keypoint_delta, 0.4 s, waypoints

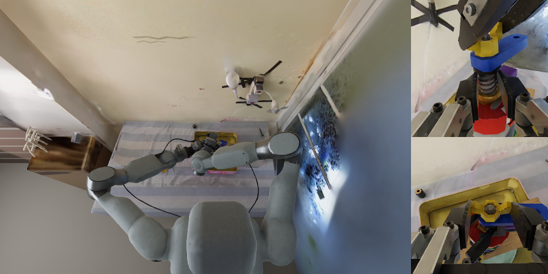R 45 1034 482, 26 71 66, 93 -1 -36, 43. L 43 1080 482, 89 17 42, 42 0 -91, 20. Camera 1293, -1 90 43, 100 1 0

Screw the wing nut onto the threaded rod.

R499500500479500507519501491 L500500500494500514506500486
